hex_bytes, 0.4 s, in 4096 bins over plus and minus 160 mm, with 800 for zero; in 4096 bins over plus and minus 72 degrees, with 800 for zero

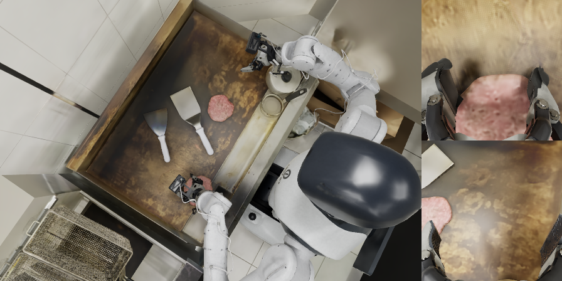R 141 1019 470, -79 57 23, 29 2 96, 120. L -104 1192 -42, -54 78 33, 58 6 81, 81. Camera 1209, 1 99 13, 100 -1 0

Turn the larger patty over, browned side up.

8008008008008008000007DE8147E0803801801564
